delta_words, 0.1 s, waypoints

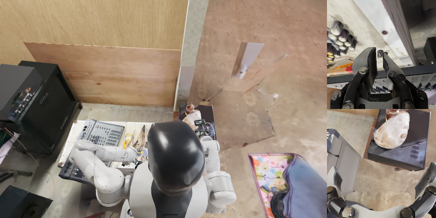R 283 1171 638, -11 58 81, 99 -1 14, 126. L -246 1386 467, -23 96 13, -48 0 -88, 8. Camera 1410, 2 82 57, 100 -3 0

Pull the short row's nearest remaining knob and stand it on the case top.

L down 7 near 1 tipaway 0 close 8
